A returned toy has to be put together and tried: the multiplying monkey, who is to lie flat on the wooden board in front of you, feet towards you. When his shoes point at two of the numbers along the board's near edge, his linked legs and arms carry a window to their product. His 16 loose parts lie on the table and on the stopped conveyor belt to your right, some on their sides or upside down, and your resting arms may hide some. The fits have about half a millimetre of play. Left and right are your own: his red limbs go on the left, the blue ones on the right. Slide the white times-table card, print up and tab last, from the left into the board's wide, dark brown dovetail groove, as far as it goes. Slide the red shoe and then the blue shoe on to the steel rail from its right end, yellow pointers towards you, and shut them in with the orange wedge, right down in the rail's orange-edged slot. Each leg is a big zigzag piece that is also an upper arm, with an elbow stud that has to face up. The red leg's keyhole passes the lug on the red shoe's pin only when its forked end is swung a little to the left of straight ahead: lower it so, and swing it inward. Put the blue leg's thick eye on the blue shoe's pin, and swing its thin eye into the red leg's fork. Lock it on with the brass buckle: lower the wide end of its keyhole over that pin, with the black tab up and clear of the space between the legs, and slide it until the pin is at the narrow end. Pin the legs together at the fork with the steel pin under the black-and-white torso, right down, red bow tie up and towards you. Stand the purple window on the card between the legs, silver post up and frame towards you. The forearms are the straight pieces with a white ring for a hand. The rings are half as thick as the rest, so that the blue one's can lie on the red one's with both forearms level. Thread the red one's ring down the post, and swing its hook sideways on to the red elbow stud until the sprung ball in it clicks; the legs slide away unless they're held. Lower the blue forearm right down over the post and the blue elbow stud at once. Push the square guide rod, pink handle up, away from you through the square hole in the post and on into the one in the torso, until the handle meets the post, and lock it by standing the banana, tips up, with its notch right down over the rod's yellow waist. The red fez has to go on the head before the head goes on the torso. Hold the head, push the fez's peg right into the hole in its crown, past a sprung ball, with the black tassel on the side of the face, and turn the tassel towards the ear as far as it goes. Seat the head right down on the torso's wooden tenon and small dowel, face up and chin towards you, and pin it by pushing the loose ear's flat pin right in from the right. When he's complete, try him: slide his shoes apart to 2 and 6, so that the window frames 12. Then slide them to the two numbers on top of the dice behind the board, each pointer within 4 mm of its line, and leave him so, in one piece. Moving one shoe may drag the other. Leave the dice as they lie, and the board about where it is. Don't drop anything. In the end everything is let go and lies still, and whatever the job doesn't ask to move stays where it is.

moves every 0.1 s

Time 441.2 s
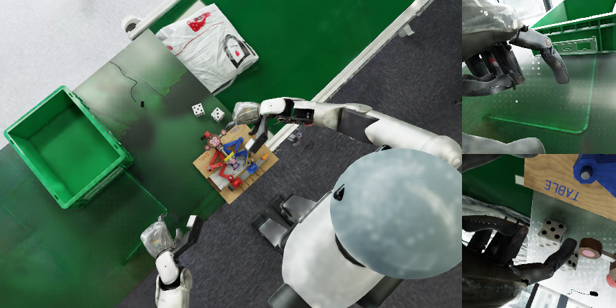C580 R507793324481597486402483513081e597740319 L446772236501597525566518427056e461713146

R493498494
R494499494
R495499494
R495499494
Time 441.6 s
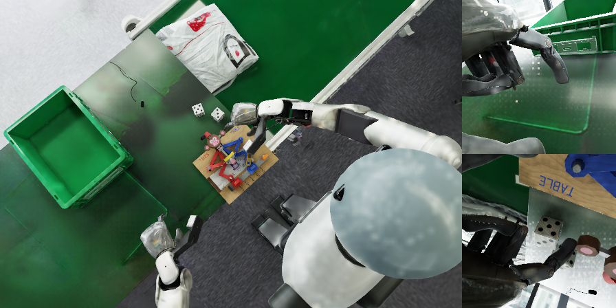C580 R505793323481597486402483514081e596740318 L446772236501597525566518427056e461713146

R494499492
R495499492
R496499492
R497499493
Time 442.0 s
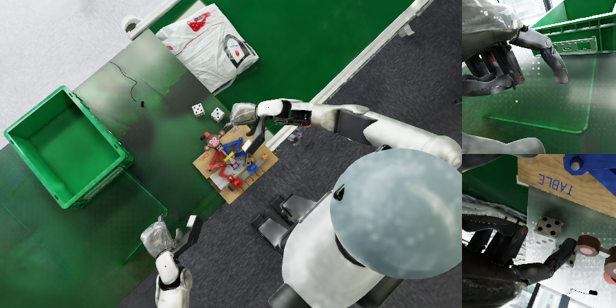C580 R505793323481597487402483514081e595740318 L446772236501597525566518427056e461713146

R497499493
R497499493
R497499493
R497499493
R497498493
R497498493
R497499493
R498499493
R498498493
R498498493
R498499493
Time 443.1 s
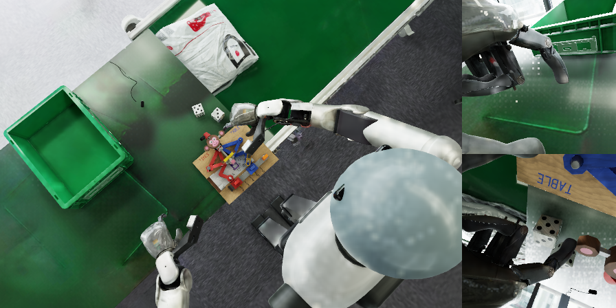C580 R504793323481597487402483514081e595740318 L446772236501597525566518427056e461713146

R498500493
R498500493
R498500494
R499500496
R501500503
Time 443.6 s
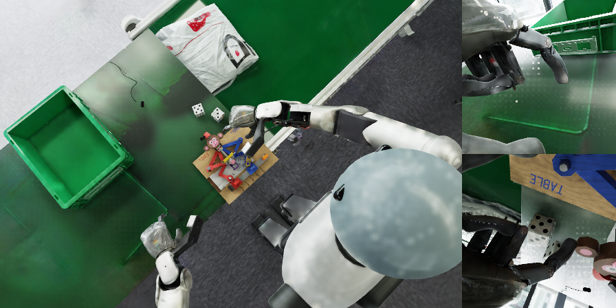C580 R504793321481597486402483512081e594740317 L446772236501597525566518427056e461713146

R501500503
R501500502
R501500502
R501501502
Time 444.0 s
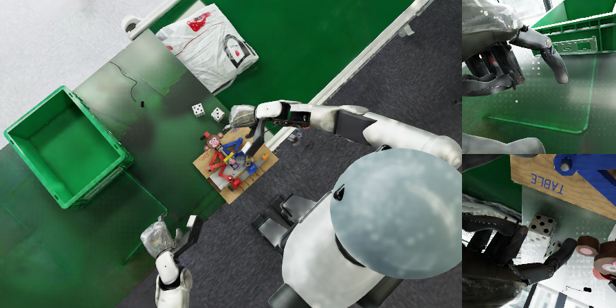C580 R504793321481597486402483513081e595740318 L446772236501597525566518427056e461713146

hold
hold
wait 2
R501500503
R502500505
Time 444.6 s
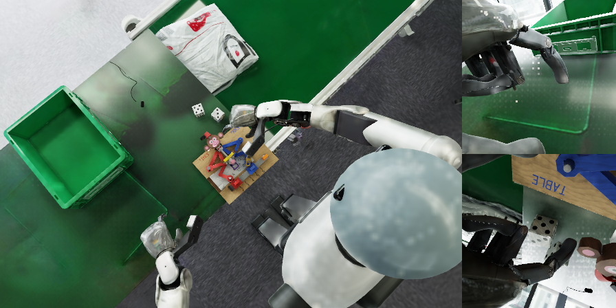C580 R504793322481597486402483513081e595740318 L446772236501597525566518427056e461713146

R502500504
R501500504
R502500505
R501500505
